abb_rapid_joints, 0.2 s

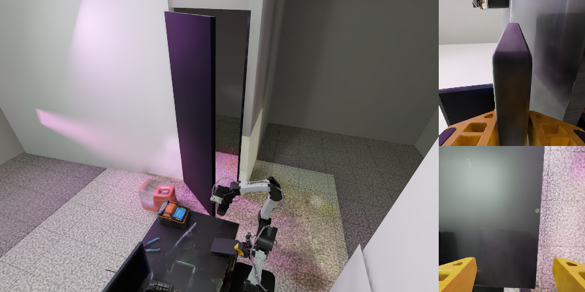R joints 13 79 67 -57 4 9, 301 -170 296, 35 3 -93, 6 -100 0, 57. L joints -96 117 50 -66 -73 -42, 137 6 198, 97 10 -21, -21 0 -98, 19. Camera -4 747 1519, 26 -77 -58, -95 -32 0
T_ROB_R: MoveAbsJ [13.0,79.0,66.5,-57.0,3.8,9.0], vmax, fine, tool0;
T_ROB_R: g_MoveTo 56.8;
T_ROB_L: MoveAbsJ [-96.1,117.1,50.1,-65.6,-72.8,-42.4], vmax, fine, tool0;
T_ROB_L: g_MoveTo 19.0;

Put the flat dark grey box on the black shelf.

T_ROB_R: g_MoveTo 57.7;
T_ROB_L: MoveAbsJ [-96.1,117.1,50.5,-65.6,-73.3,-42.5], vmax, fine, tool0;
T_ROB_L: g_MoveTo 0.0;
